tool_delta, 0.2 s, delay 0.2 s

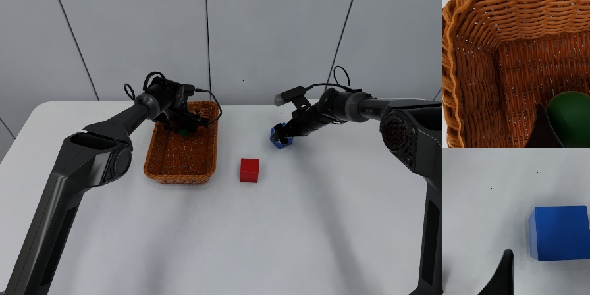R 184 622 614, -27 83 48, 87 0 49, 81. L -115 648 650, 5 93 37, 99 1 -14, 43. Camera 690, -1 75 67, 100 1 0

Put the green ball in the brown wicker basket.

R500500500500500500501 L502501508501502499520
